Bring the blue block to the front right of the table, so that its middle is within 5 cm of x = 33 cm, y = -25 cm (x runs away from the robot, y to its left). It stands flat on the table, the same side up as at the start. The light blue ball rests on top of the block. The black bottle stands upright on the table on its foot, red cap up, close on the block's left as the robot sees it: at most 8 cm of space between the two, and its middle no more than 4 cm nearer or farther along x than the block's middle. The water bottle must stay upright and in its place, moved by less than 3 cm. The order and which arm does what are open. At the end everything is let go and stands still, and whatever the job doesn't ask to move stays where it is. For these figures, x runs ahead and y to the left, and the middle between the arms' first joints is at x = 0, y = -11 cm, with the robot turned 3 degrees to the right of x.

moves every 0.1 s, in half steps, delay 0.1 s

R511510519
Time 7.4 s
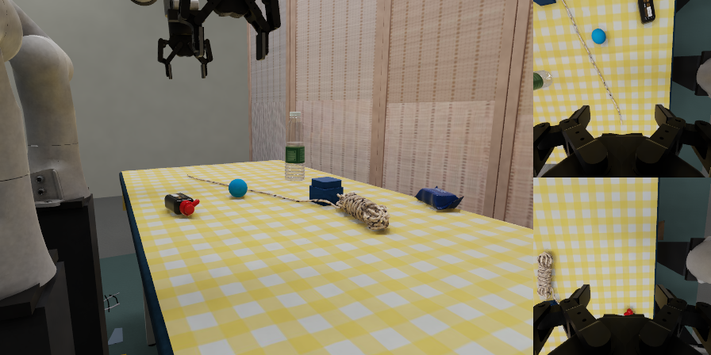C511 R487478384500600500408500462085e377394341 L443475503504600504407506464085e330395457

R522518537
R541534568
R552540582500498500500
R558544594502496501500
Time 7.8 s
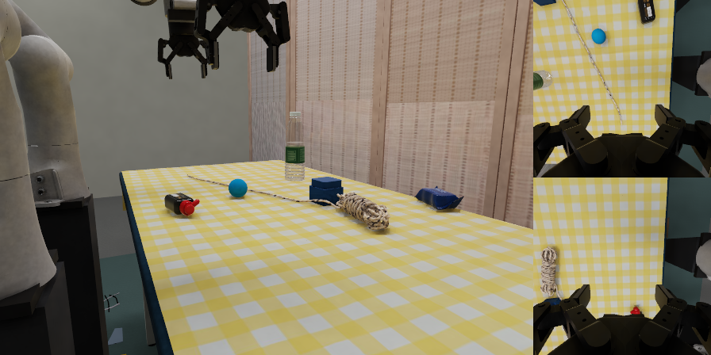C511 R492483393500600500408500461085e386391345 L443475503504600504407506464085e330395457

R559544594
R561544595500496500500
R560546597
R560546597500498500500
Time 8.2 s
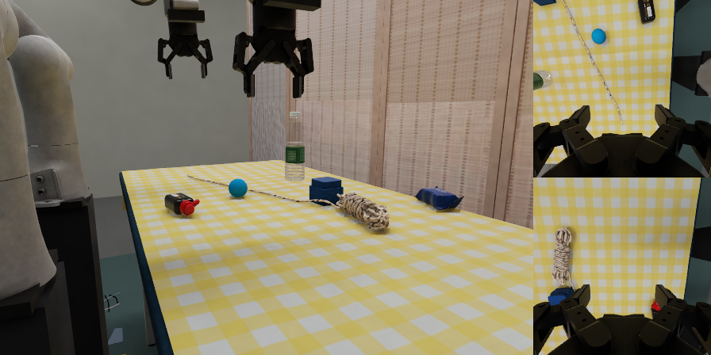C511 R506494416500600500409500458085e411387358 L443475503504600504407506464085e330395457

R561544595500496500500
R562544593
R561546595500498500500
R561548595500496500500
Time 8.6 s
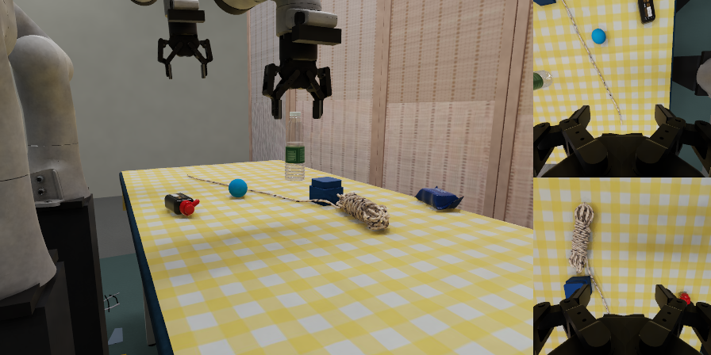C511 R517503433500600501410500456085e429391368 L443475503504600504407506464085e330395457

R562548593
R559556590500496500500
R556562588
R546570571
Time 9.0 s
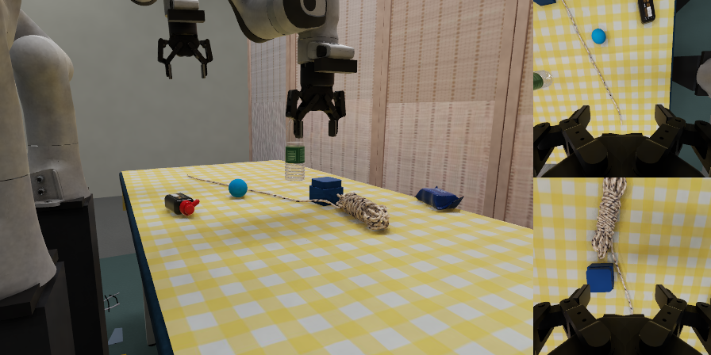C511 R529514453500600502412500453085e447401380 L443475503504600504407506464085e330395457

R539572558500498500500
R523556531
R513542515
R504516502
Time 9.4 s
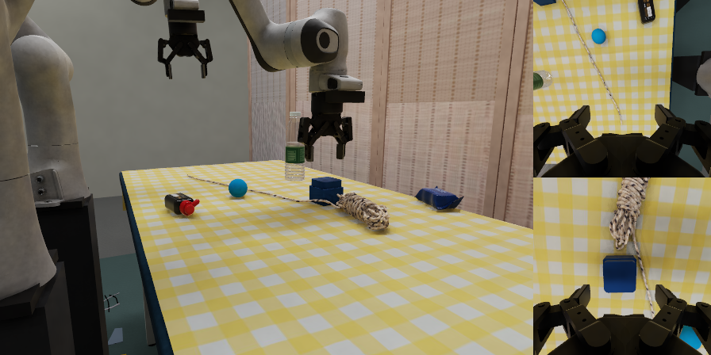C511 R535528462499600502412500452085e458412388 L443475503504600504407506464085e330395457

R501504503
hold
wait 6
R504526500
R506554501
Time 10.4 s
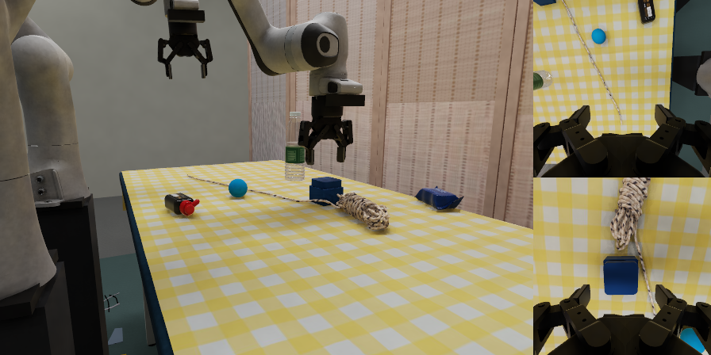C511 R535530463499600502412500453085e459414389 L443475503504600504407506464085e330395457

R505578503500498500500
R505580504
R503550504
R504528502
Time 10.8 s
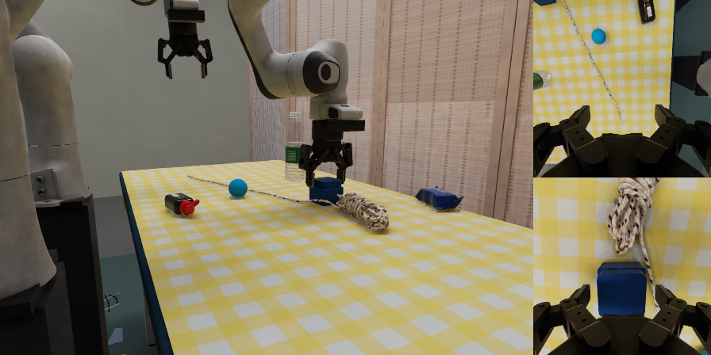C511 R535544463499600501412500452085e463420392 L443475503504600504407506464085e330395457

R502506501501500498460
R502502501501500498460
R500502500500500500460
R498502499500500500460
